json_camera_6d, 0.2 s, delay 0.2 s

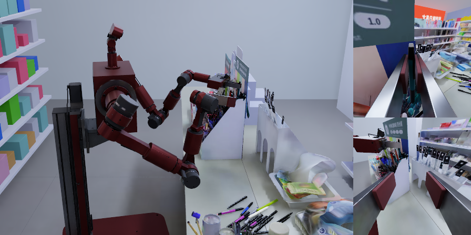R 234 -79 1816, 55 1 84, 82 19 -54, 49. L 325 -167 2046, 90 24 -36, -43 30 -85, 9. Base. Camera 958, 0 -94 -34
{"right": {"position": [0.234, -0.079, 1.816], "rotation": [0.163, -0.982, -0.090, 0.821, 0.186, -0.540], "gripper": 0.049}, "left": {"position": [0.325, -0.167, 2.046], "rotation": [0.094, -0.922, -0.375, -0.427, 0.303, -0.852], "gripper": 0.009}, "base": [0.000, 0.000, 0.000]}

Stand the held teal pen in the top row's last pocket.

{"right": {"position": [0.234, -0.079, 1.816], "rotation": [0.163, -0.982, -0.090, 0.821, 0.186, -0.540], "gripper": 0.049}, "left": {"position": [0.323, -0.116, 2.064], "rotation": [0.108, -0.921, -0.375, -0.425, 0.298, -0.855], "gripper": 0.005}, "base": [0.000, 0.000, 0.000]}
